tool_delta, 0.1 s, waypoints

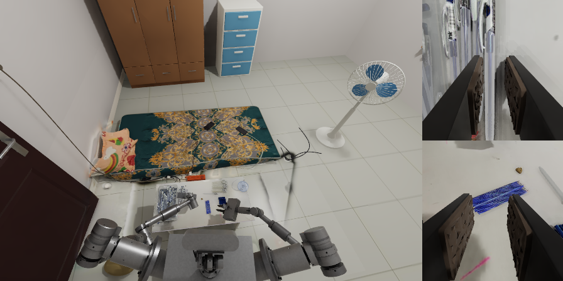R 77 1392 440, -74 62 26, 34 0 94, 24. L -206 1479 559, -26 92 31, 96 27 -1, 16. Camera 1498, 1 79 62, 100 -1 0

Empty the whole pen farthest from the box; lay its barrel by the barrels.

R500500500500500500499 L501509497496500500501
